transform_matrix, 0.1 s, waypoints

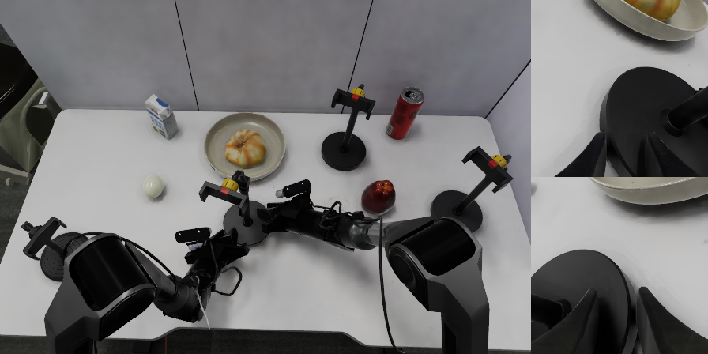R 383 14 24, 45 70 -55, 58 -70 -42, 22. L 320 99 23, 82 -22 -53, 3 -91 42, 23. Camera -9 -4 846, 51 2 -86, 4 -100 -1
right matrix: 0.680 0.576 0.454 0.383 0.127 -0.702 0.701 0.014 0.722 -0.419 -0.551 0.024; gripper: 0.022
left matrix: 0.575 0.031 0.818 0.320 0.361 -0.907 -0.219 0.099 0.735 0.421 -0.532 0.023; gripper: 0.023

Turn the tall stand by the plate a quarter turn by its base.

right matrix: 0.694 0.453 0.560 0.342 0.014 -0.786 0.618 0.025 0.720 -0.421 -0.552 0.020
left matrix: 0.658 -0.187 0.730 0.332 0.198 -0.891 -0.407 0.101 0.727 0.413 -0.549 0.017; gripper: 0.022
